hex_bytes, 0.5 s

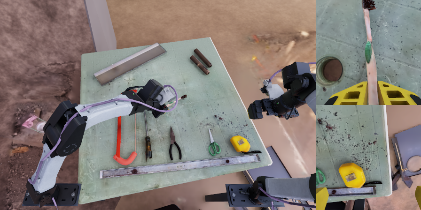R 416 608 298, 0 99 13, 100 0 6, 94. L 30 739 403, 53 79 31, 53 -1 -85, 10. Camera 782, 0 87 49, 100 0 0

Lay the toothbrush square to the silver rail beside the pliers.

80080080080080080000069C9D26D99F67C35B8FFF
